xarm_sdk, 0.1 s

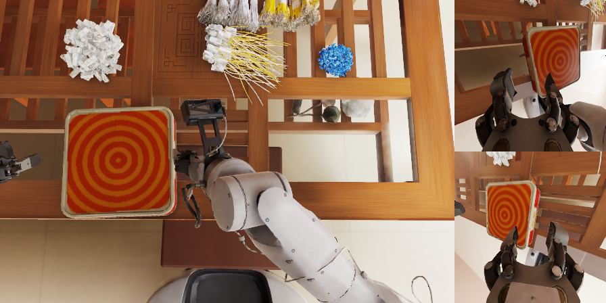R 393 92 129, 45 45 -77, 22 -89 -40, 60. L 375 421 127, 48 -42 -77, -14 -91 40, 61. Camera 234 16 878, 21 0 -98, 2 -100 0
right.set_servo_cartesian([392.5, 91.9, 129.4, -152.6, -29.8, -0.8])
right.set_gripper_position(425)
left.set_servo_cartesian([375.5, 421.1, 127.1, 152.6, -29.6, 5.5])
left.set_gripper_position(427)

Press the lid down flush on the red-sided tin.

right.set_servo_cartesian([392.5, 91.9, 129.4, -152.5, -29.9, -0.7])
right.set_gripper_position(423)
left.set_servo_cartesian([375.9, 422.5, 128.0, 152.7, -29.8, 5.6])
left.set_gripper_position(426)
